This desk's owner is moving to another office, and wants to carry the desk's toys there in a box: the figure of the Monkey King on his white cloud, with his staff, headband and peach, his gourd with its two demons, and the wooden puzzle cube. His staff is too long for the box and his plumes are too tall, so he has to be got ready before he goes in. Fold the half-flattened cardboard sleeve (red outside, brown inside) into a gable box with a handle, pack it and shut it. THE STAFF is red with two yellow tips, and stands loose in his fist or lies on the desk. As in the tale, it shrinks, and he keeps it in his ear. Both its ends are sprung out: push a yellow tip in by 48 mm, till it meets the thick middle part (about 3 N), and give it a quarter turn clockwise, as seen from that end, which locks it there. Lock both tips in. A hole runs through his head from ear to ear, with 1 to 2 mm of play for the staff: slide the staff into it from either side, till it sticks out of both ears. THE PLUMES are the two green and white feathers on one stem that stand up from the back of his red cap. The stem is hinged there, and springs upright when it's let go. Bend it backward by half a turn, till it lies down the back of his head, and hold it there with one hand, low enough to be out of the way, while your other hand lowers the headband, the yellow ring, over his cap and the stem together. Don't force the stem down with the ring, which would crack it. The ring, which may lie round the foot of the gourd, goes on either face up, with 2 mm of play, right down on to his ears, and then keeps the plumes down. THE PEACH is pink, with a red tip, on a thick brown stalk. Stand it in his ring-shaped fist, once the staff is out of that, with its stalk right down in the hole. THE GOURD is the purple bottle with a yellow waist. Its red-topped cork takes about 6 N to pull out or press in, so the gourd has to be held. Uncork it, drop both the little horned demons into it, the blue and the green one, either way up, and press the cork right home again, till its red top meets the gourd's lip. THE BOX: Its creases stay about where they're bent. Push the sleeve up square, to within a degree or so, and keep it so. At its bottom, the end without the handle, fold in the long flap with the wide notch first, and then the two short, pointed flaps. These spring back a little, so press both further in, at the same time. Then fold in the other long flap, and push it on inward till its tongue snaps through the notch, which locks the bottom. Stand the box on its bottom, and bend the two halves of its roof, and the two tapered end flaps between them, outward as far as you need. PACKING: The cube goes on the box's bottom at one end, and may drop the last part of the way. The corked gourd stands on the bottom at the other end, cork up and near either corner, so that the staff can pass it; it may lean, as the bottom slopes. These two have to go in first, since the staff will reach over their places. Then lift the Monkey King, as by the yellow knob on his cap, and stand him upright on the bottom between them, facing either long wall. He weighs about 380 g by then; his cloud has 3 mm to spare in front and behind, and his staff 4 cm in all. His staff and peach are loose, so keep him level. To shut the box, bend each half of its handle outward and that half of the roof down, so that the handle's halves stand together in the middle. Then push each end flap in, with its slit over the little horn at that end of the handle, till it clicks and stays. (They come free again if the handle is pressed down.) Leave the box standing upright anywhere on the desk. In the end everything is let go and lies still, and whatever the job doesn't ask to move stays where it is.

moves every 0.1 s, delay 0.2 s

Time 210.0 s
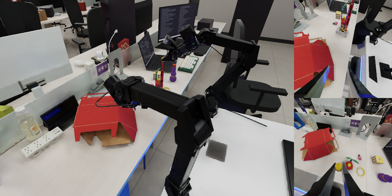C537 R523595470420558518522500597017 L493618402528563573596481480045

R496479497497500499490 L495464476494477453500
R492485495493499499490 L495464478494477453500
R472504487477498498490 L496468483494477453500
R454518479464498498490 L497471487495477452500
R446528474455498496490 L499478495495477454500
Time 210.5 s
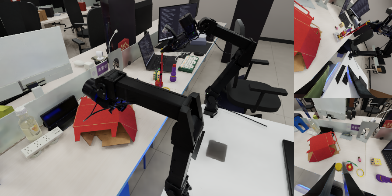C537 R520584469420558514521506598017 L488600392536546581562423516045

R447524474452499496490 L501482501495478456500
R452520477452500494490 L502489507497484469500
R456521479452500491490 L501495510498490479500
R463522482453500488490 L500499508499495490500
R467521484453499487490 L499499503500498495500
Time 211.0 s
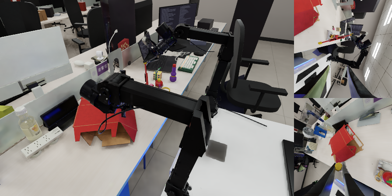C537 R496598460426561471525564573017 L488592391532531589501406533045

R472520487453498484490
R475519489453497483490
R482518493456496481490
R486516496458495481490
R493509499468495485490
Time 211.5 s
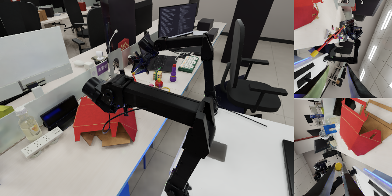C537 R481612455439543433545588515017 L488592392532530590494406533045

R497504500477496490490
R501497499487497496490
R502495498494498499490
R503496499497498500490
R503497499497498500490
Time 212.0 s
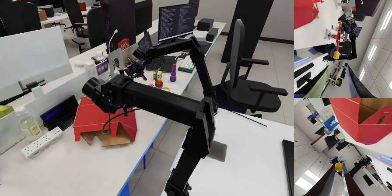C537 R477618455448525418560578485017 L488592392532529590494406533045

R504497499497498500490
R504497499
R503498499
R502499499
hold
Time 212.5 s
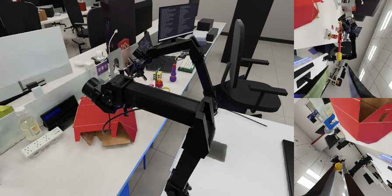C537 R477617455449523417561578484017 L488592392532529590493406533045

hold
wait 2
L504502508500498500500
L508504516499497500500
L510505525499496502500
L508506529499495501500
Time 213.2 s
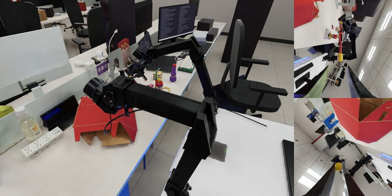C537 R478617455449522417561578484017 L489593393532529590492406533045

L504505523499495501500
L500502516500496501500
L498501507500497501500
L497500503
L497500501
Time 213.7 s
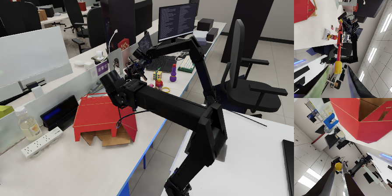C537 R478617455449522417561578484017 L494595403529530591491406534045

L497500501
L497500501
L498500501
hold
hold
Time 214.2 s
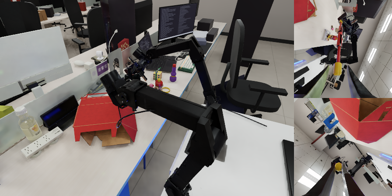C537 R478617455449522417561578484017 L493596403528530591491406534045

hold
L500500500500500501460
L500500500500500500460
L500500500500500500468
L500499500500500500484
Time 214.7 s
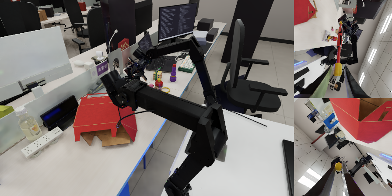C537 R478617455449522417561578484017 L493596403527531591491406534025

L500499500500500500484
L500500500500500500484
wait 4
L499502506
L497504511
L494507521
L492510528
L491511531
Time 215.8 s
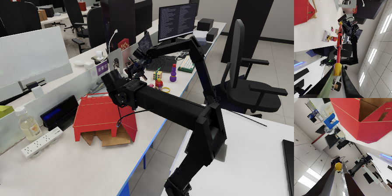C537 R478617456449522417560578484017 L492596406527531591492406534017

L491511531
L491511531
L491511532
L493509525
L494506517
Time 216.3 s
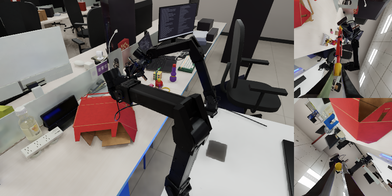C537 R478617456449523417561578484017 L489602419528531591492406534017

L496503509
L497502505
L498502503496505517490
L498502502491511533490
L498504500489515544490
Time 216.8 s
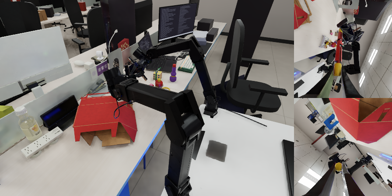C537 R478617456449523417561577483017 L488604425528532590494407535017

L497505499489517547490
L496505499489518548490
L495504499488518548490
L495503499488517547490
L495503500488517546490
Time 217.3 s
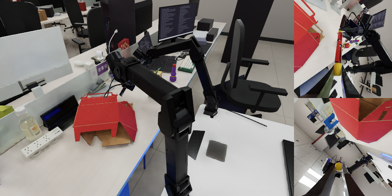C537 R478617455449522417561577483017 L488604425518562576557430543017

L494502501488517546490
L494502502488517546490
L493501502488517546490
L494499501489517546490
L494499501489517546490
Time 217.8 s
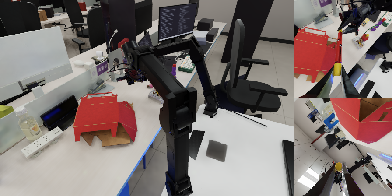C537 R478617455449522417560578484017 L487606424486578561596495528017

L495498503488517545490
L495497504488517545490
L496497504488517545490
L496496503488517545490
L497496504488517545490
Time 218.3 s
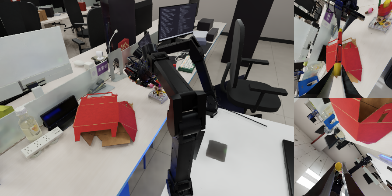C537 R477617455449523417560579485017 L486606423450566556578562497017

L498496504489517543490
L499496504489516542490
L500496504491512532490
L500497504494509523490
L501498503497505512490
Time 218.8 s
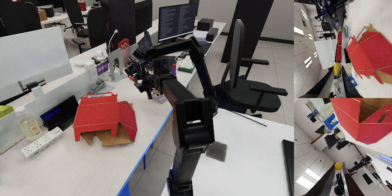C537 R477617455449523417560579485017 L484605423431536563520593469017

L501499503499503505490
L501500502499502502490
L501501502
L501500502
L501500502
